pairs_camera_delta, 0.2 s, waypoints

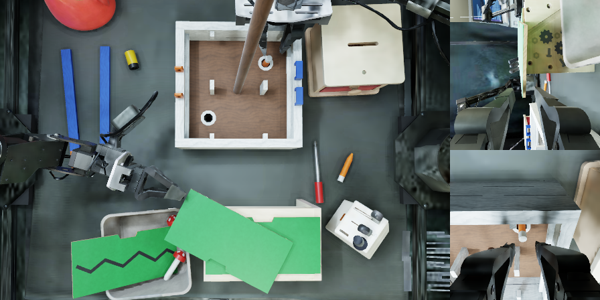R 89 -187 606, -1 33 95, 100 0 1, 24. L -79 75 562, 95 30 11, -12 0 99, 25. Camera 701, 3 -3 -100

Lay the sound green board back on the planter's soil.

R: position x=+2 y=+3 z=-37 rotation rx=+0.8 ry=-1.4 rz=-1.3 grip=+1 | L: position x=+7 y=+5 z=+0 rotation rx=+0.3 ry=+0.2 rz=+0.3 grip=-1
